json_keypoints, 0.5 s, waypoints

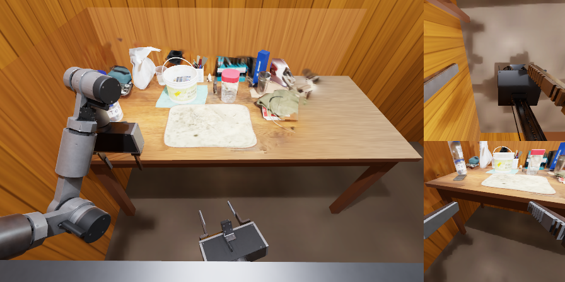R 412 -14 146, 90 32 -29, 34 -94 -1, 92. L 516 274 228, 1 0 -100, -3 -100 0, 92. Base. Head 0 48. Camera 145 1 760, 67 0 -74, 0 -100 1
{"right": {"points": [304.2, -53.1, 180.8, 393.3, 38.6, 146.1, 431.1, -66.9, 145.2]}, "left": {"points": [515.4, 274.2, 347.9, 514.6, 218.1, 228.0, 517.7, 330.0, 227.9]}, "base": [0.0, 0.0, 0.000], "head": [0.000, 0.838]}

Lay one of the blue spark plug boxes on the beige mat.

{"right": {"points": [303.6, -53.4, 180.9, 392.7, 38.2, 146.3, 430.4, -67.2, 145.3]}, "left": {"points": [514.6, 273.7, 347.5, 513.8, 217.6, 227.5, 517.0, 329.5, 227.5]}, "base": [24.3, -4.9, 0.000], "head": [0.000, 0.837]}
